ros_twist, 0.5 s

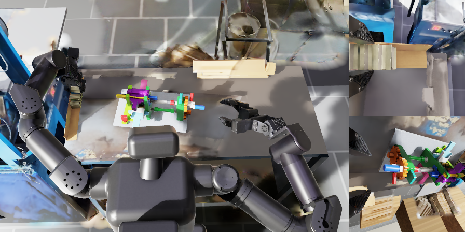R 343 -275 224, 63 58 -52, 68 -8 73, 59. L 578 406 68, 25 21 -95, 4 -98 -21, 45. Camera -323 -65 1276, 52 -1 -85, -2 -100 0

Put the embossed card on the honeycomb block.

right_twist: {linear: {x: 0.000, y: 0.000, z: 0.000}, angular: {x: 0.00, y: 0.00, z: 0.00}}
right_gripper: {position: 0.060}
left_twist: {linear: {x: 0.000, y: 0.001, z: -0.013}, angular: {x: 0.00, y: 0.00, z: 0.00}}
left_gripper: {position: 0.032}
